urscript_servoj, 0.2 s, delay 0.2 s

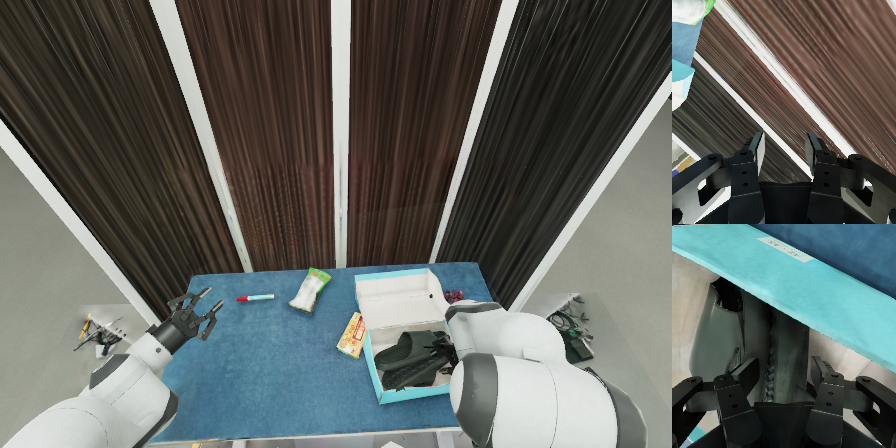R joints 10 4 -25 -155 66 148 -64, 392 -305 79, 22 42 -88, -77 -47 -42, 48. L joints 14 -24 29 -162 -94 109 -41, 434 342 356, 83 -56 -2, 43 61 67, 38. Camera -42 -16 1154, 69 3 -73, 3 -100 -2
servoj([0.1783, 0.0628, -0.4417, -2.7057, 1.1470, 2.5784, -1.1236]) # right
rq_move(111) # right
servoj([0.2406, -0.4220, 0.5103, -2.8194, -1.6395, 1.9031, -0.7126]) # left
rq_move(142) # left

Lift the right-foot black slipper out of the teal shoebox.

servoj([0.1783, 0.0748, -0.4395, -2.7021, 1.1484, 2.5778, -1.1211]) # right
rq_move(231) # right
